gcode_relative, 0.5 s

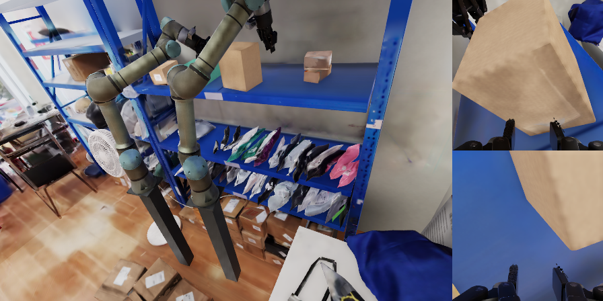R 496 -493 158, 23 -8 -97, 69 72 10, 38. L 477 -205 150, 3 -79 -61, -80 34 -49, 37. Camera -687 -790 470, 70 40 -59, 36 -91 -19

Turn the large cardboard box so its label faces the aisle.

T1 G91 G1 X-20.3 Y-3.1 Z-12.2 A17.6 B-8.2 C-4.7 S37.3
T2 G91 G1 X1.1 Y-7.5 Z-11.9 A0.0 B0.0 C0.0 S37.3
